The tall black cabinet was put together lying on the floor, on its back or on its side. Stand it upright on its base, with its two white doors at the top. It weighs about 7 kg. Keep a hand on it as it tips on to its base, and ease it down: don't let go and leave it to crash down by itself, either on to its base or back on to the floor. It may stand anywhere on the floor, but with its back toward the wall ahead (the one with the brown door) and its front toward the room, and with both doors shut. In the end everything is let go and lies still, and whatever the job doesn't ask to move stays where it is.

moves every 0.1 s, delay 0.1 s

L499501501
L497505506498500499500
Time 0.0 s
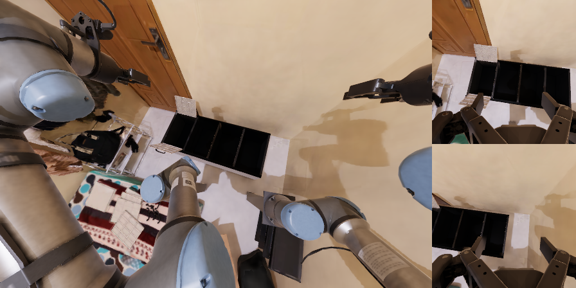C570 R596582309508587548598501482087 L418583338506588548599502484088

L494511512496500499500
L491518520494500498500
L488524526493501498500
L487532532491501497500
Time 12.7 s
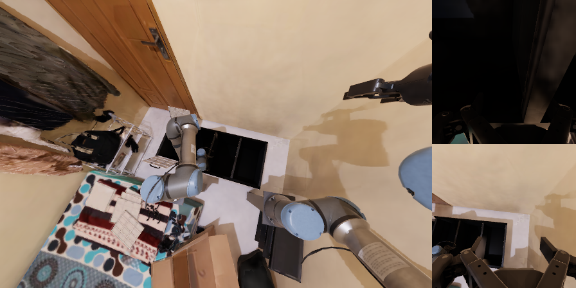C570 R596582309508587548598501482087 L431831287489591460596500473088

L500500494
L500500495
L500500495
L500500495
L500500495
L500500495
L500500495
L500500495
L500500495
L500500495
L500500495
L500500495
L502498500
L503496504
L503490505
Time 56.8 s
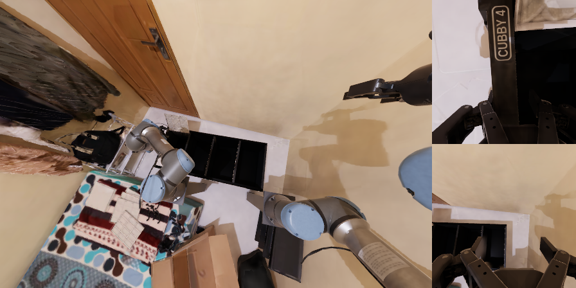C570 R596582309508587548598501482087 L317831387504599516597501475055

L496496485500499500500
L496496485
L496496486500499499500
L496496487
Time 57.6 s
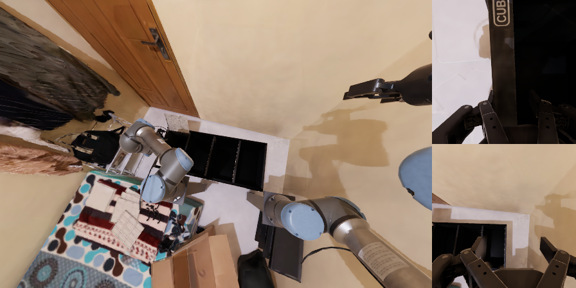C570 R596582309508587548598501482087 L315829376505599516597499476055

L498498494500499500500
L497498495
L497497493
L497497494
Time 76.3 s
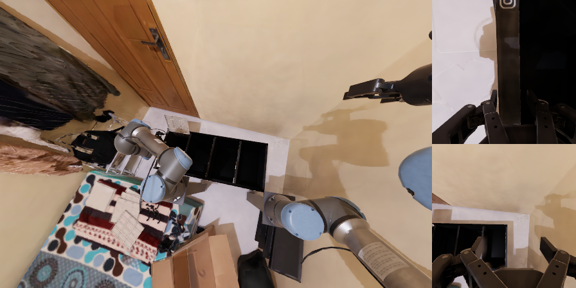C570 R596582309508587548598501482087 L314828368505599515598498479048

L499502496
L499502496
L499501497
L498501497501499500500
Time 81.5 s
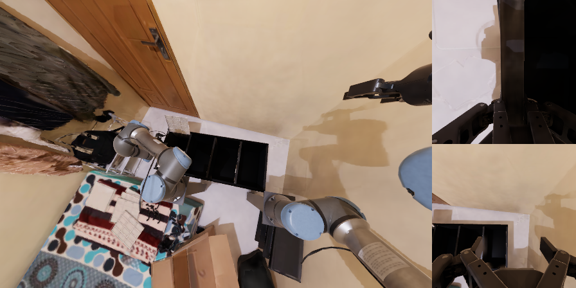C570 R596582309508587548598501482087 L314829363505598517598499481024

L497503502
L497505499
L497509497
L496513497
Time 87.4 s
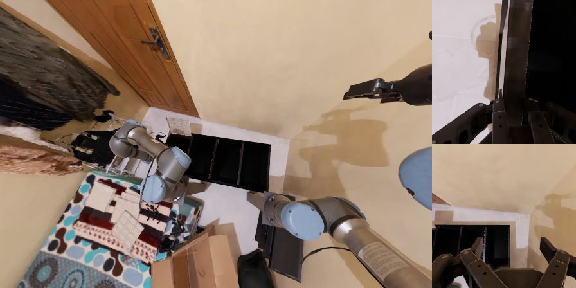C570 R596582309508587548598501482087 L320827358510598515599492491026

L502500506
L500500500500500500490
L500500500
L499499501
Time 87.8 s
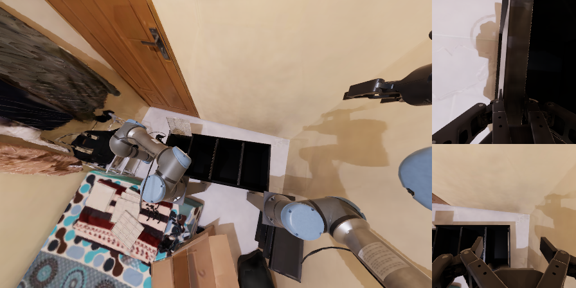C570 R596582309508587548598501482087 L320827358510598514599491491026

L497500496
L495499492
L492498495
L489498491
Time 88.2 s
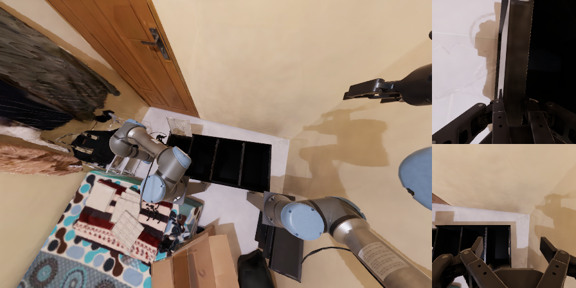C570 R596582309508587548598501482087 L322828356511599513599490491027

L487497485
L485496486
L481496483503501502490
L480495477503501502490
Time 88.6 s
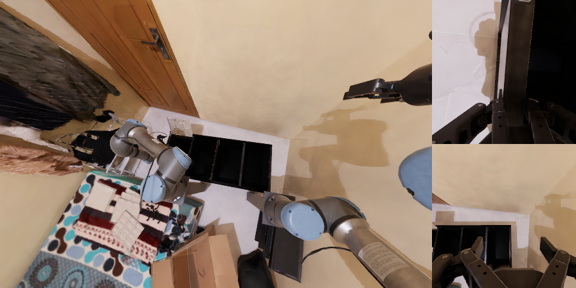C570 R596582309508587548598501482087 L324828356511599513599490492027

L478495475502500503490
L490497489500500501475
L492497487500500500475
L492496486500500500475
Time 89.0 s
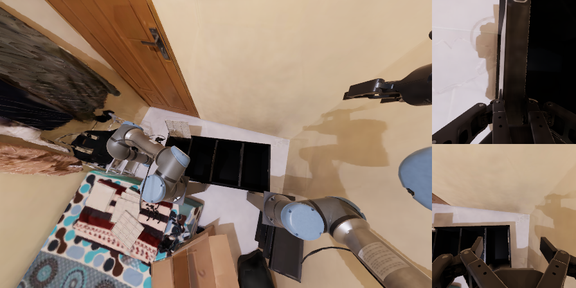C570 R596582309508587548598501482087 L320828350510598514599491491026

L492497487
L491494484501501500527
L491495486500500501527
L494495486500501500527
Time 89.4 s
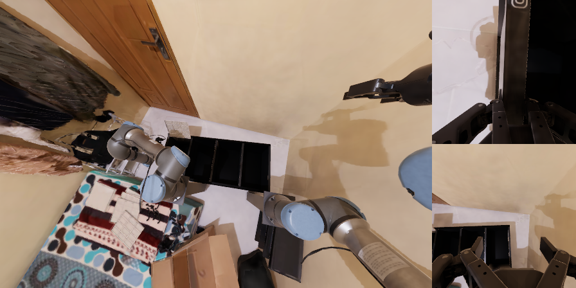C570 R596582309508587548598501482087 L320828348510598514599491491035

L491497493501500501518
L499500500500500500505
hold
hold
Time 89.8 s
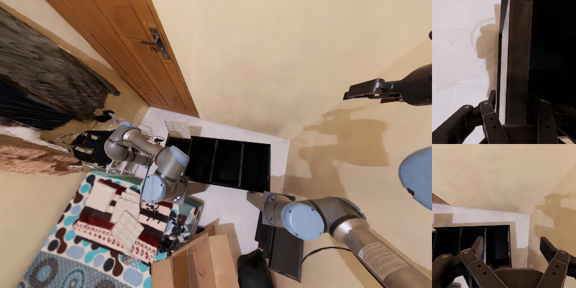C570 R596582309508587548598501482087 L318827347510598514599491491053

hold
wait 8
L500501500501501501493
L501501500501502502493
L502502500501502503493
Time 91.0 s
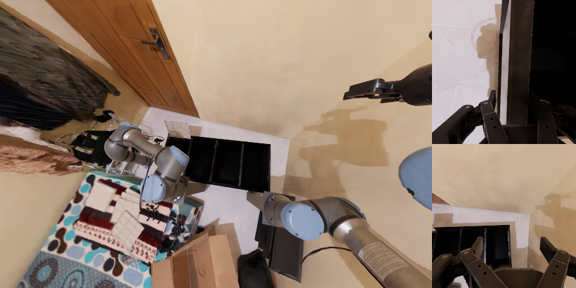C570 R596582309508587548598501482087 L317827347508598515599493490046

L503503499501502503500
L503503500501501502500
L504503499501502502492
L504502500501501502492
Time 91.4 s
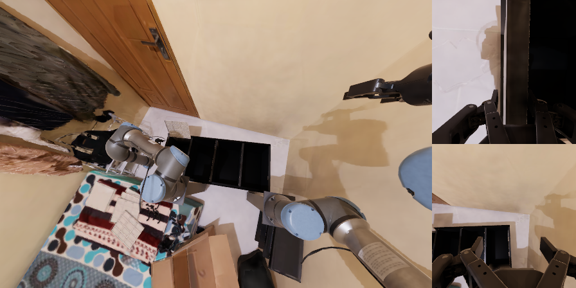C570 R596582309508587548598501482087 L318827347505599516599496488045

L504503500501502503492
L503503500501502503500
L503502499
L502500499
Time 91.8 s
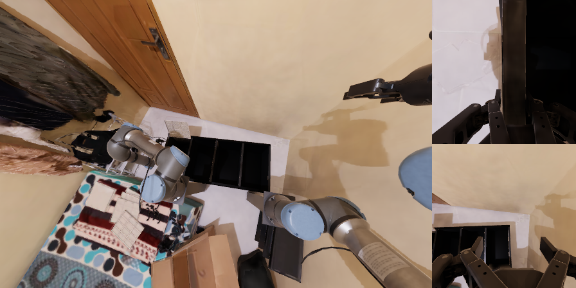C570 R596582309508587548598501482087 L318828347502598518599500486037

L502500499500500499495
L500499500500500500495
hold
hold
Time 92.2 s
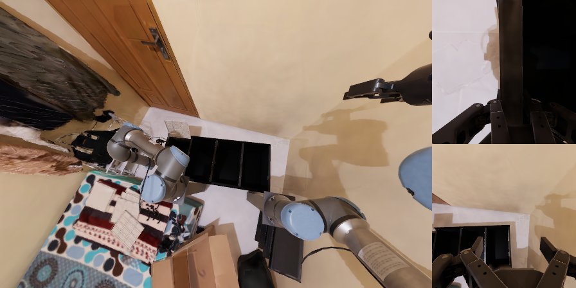C570 R596582309508587548598501482087 L319828347503598517599500486032

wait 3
L501500501
L502500502
L502500502
L501500502
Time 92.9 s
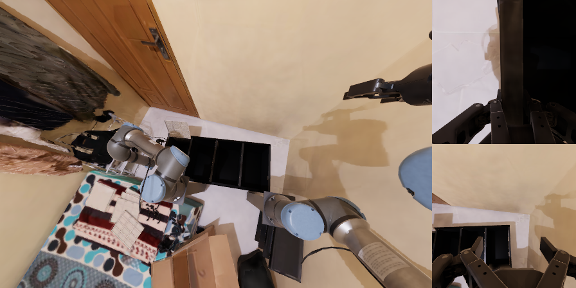C570 R596582309508587548598501482087 L319828347502598517599500486032

L500500502500500499495
L500500502500500499495
L500500503500500500495
L500500502
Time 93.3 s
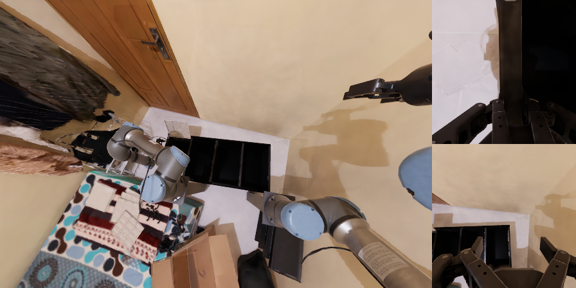C570 R596582309508587548598501482087 L319828348503598517599499486027

L499500503
L500500502
hold
L501500501
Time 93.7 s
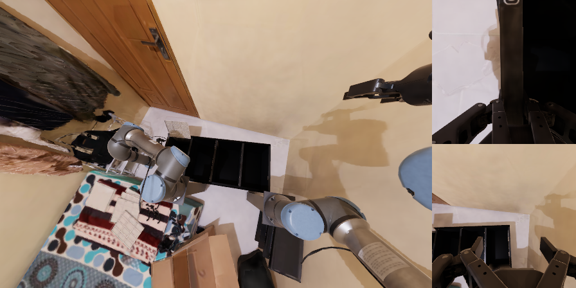C570 R596582309508587548598501482087 L319828349503598518599500486027

L500500501
L501500502
L500500502
L500500502
L500500502
L500500503
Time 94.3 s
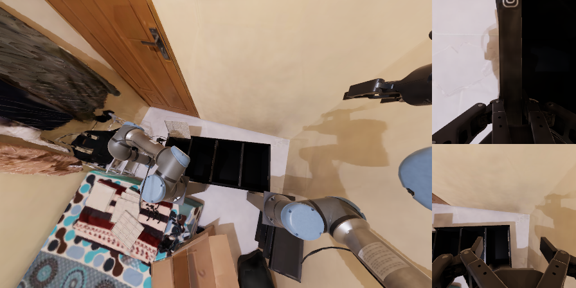C570 R596582309508587548598501482087 L320828350503598517599500486027

L500500503
L500500502
L500500502
L500500502500501500500
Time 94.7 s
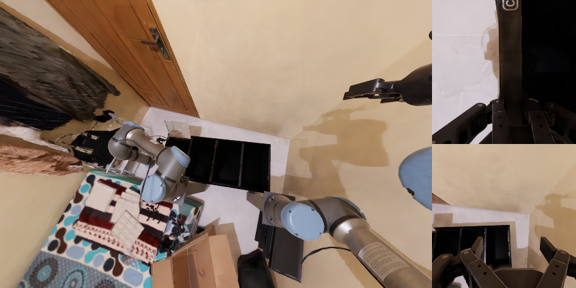C570 R596582309508587548598501482087 L320828350503598517599500486027

L500500502
L500500502
L500500503
L500500503
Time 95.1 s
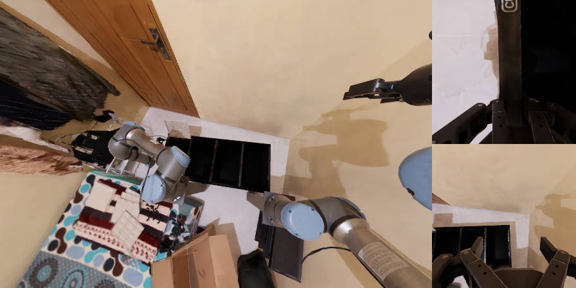C570 R596582309508587548598501482087 L320828351503598517599500485027

L500500502
L501500502
hold
hold
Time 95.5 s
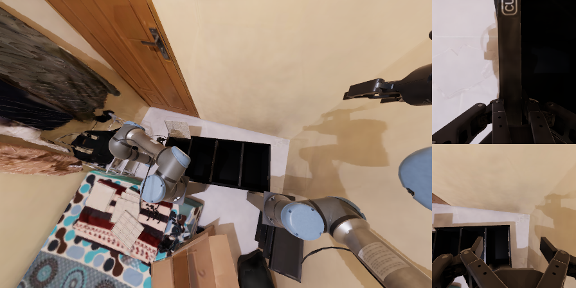C570 R596582309508587548598501482087 L320828352503598517599500485027

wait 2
L499499495500502500500
L499498491500503501500
L498497488500504501500
L498497491
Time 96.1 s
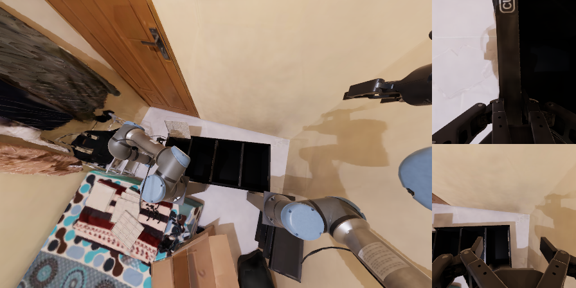C570 R596582309508587548598501482087 L320827350503598517598500482027

L498499491500503500500
L498500491500503500500
L498500490500504501500
L499500491500503501500
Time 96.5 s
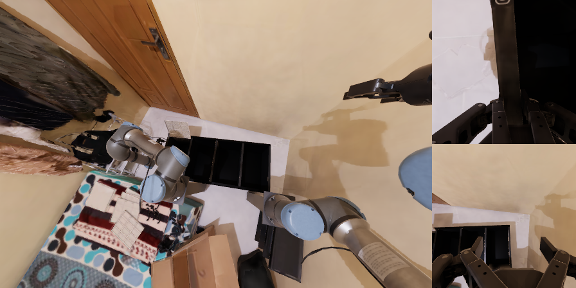C570 R596582309508587548598501482087 L319827347503598517598501478027

L499500492500503501500
L499500494
L500500497
L500500500500501500500
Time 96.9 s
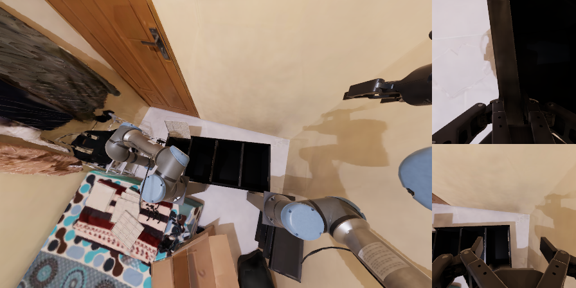C570 R596582309508587548598501482087 L319827345502598517597502475027

hold
L500500501
L500500501
L501500502500501500500
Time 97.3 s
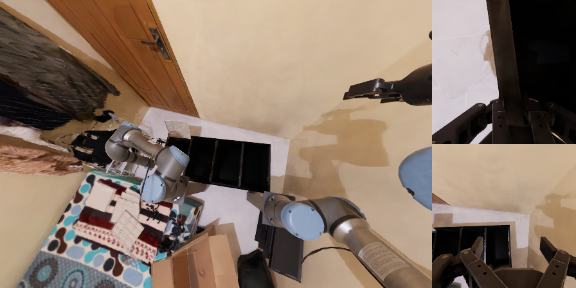C570 R596582309508587548598501482087 L319826345503598517597502474027

hold
L501500502
hold
L501500502500501500500
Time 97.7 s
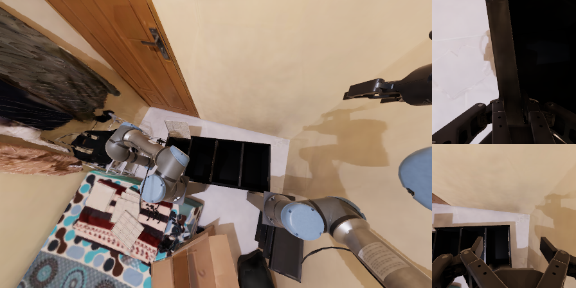C570 R596582309508587548598501482087 L319826346503598517596502474027

L501501502
L501501502
L501501502500501500500
hold
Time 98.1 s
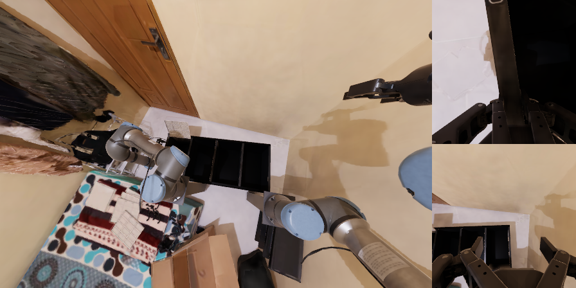C570 R596582309508587548598501482087 L319826347503598518596502473027

L501501501
L501501501500501500500
hold
L501501501
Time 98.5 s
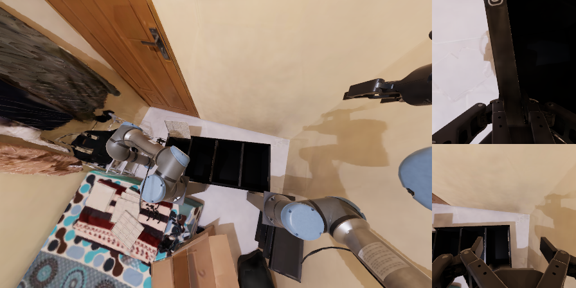C570 R596582309508587548598501482087 L319826347503598518596503472027

hold
L501501501500501500500
hold
L501501501
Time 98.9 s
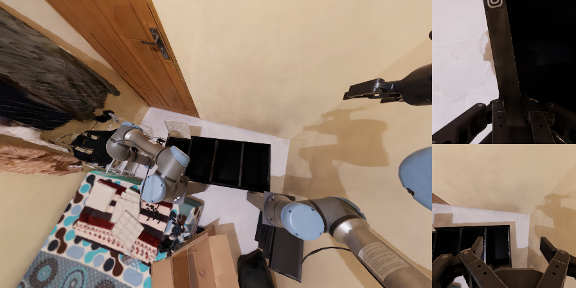C570 R596582309508587548598501482087 L319826348503598518596503471027

L501501501499501500500
hold
L501501500
L501500501
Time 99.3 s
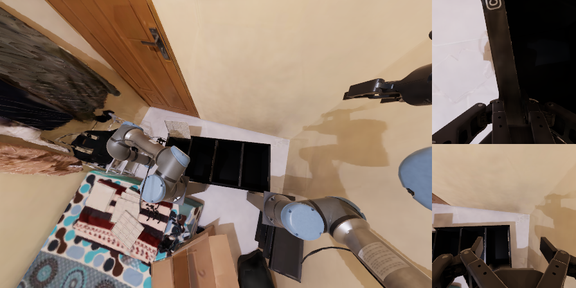C570 R596582309508587548598501482087 L319826349503599517595503470027

L501500501500501500500
L501500502
L501500502
L501501503
L501501502500501500500
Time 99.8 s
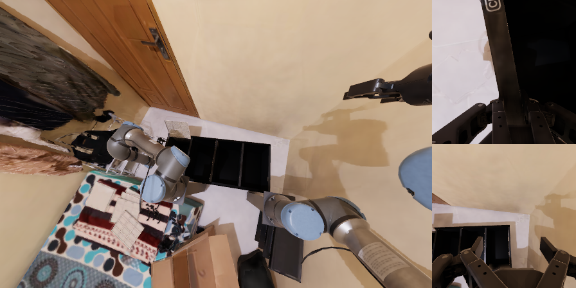C570 R596582309508587548598501482087 L319826349503599517595503469027

L501501502
hold
hold
hold
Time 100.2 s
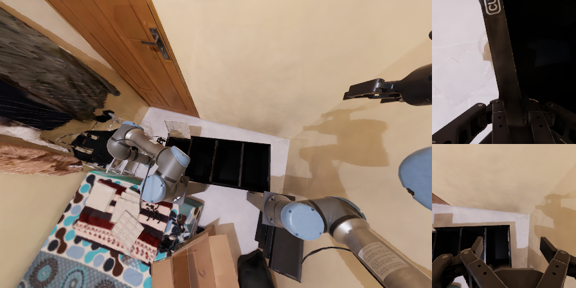C570 R596582309508587548598501482087 L319826350503598517595503468027

hold
L501501500500501500500
hold
L501500501
L501500502500501500500
L501500502
L501500502
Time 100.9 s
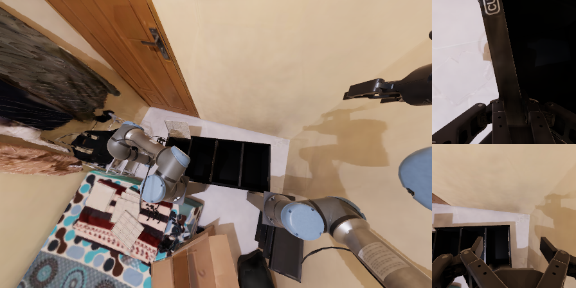C570 R596582309508587548598501482087 L319826350503598517594503467027

L501500502
L501500503
L501500502
hold
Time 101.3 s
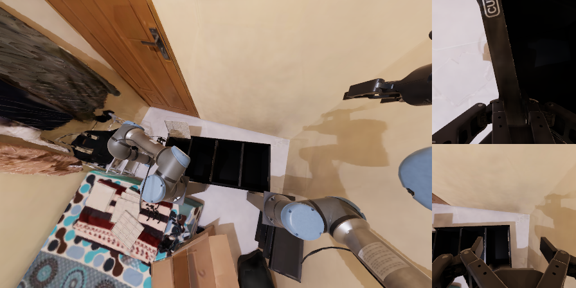C570 R596582309508587548598501482087 L319826351503598517594503467027

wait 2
L501500501
L501500501500501500500
L501500502
L501500502500502500500
L501500503
L501500503
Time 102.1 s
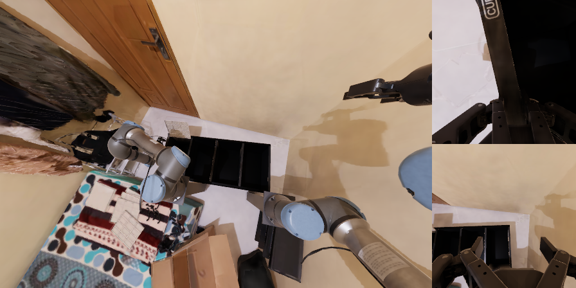C570 R596582309508587548598501482087 L320826351503599517594503466027

L501500503
L501500503
L501500502
hold
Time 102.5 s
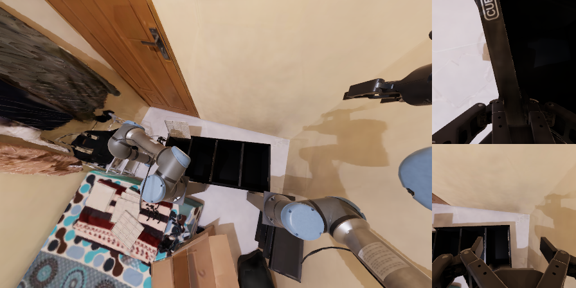C570 R596582309508587548598501482087 L320827352503599517594503465028

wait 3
L501500502
L501500503500501501500
L501500503
L501500503
L501500503
L501500503
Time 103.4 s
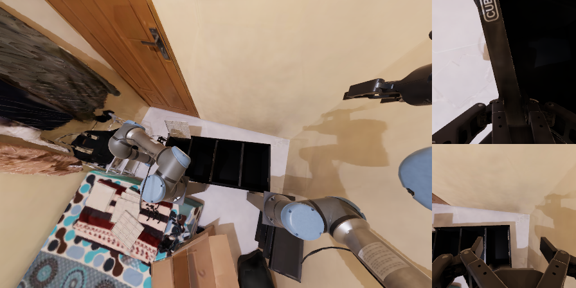C570 R596582309508587548598501482087 L320827353502599517593504465028

L501500503
L501500502
L500500502
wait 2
L500499502501501500500
L501499503
L501499504501502500500
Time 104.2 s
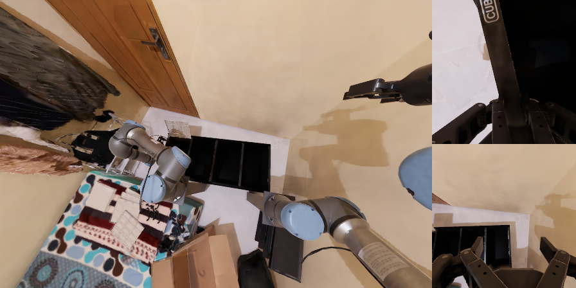C570 R596582309508587548598501482087 L320827353502599517593504464028

L500500504
L500500504500502500500
L500500505
L500499504
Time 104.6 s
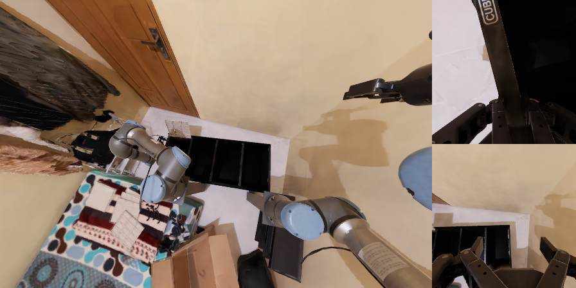C570 R596582309508587548598501482087 L320827354503598517593504463028

L500500500
L500500500
L499498494
L499499495
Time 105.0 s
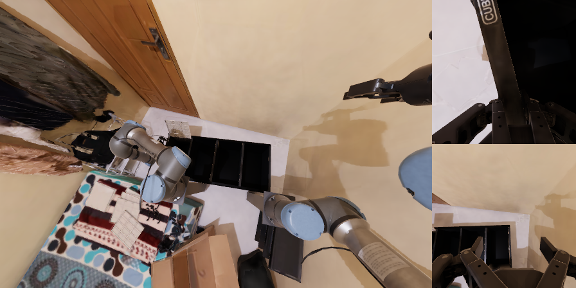C570 R596582309508587548598501482087 L321827354503598517593504462028

L497499492
L496500496
L497499495
L497498495
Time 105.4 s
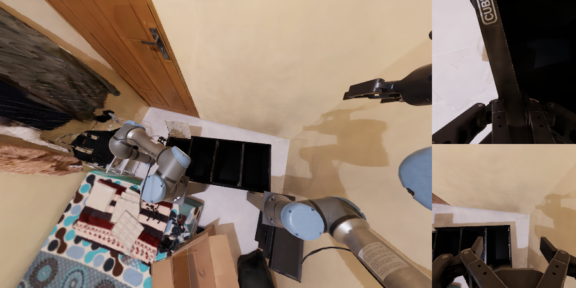C570 R596582309508587548598501482087 L321827352503598517593504463028

L495499496
L494496490
L492497486
L492494484
